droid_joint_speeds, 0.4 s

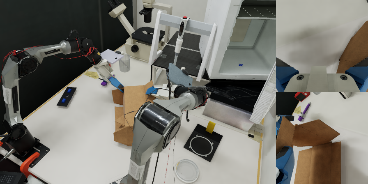R joints -13 100 -70 63 62 81, 411 -130 167, 35 78 -52, 44 -63 -64, 2. L joints -17 116 -96 -14 55 146, 452 79 79, 31 -39 -87, -37 -89 27, 0. Camera -208 -416 820, 63 35 -69, 48 -88 -1

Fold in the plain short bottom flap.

[0.00, 0.00, 0.00, 0.00, 0.00, 0.00, 1.00, 0.00, 0.00, 0.00, 0.01, 0.01, 0.00, 1.00]
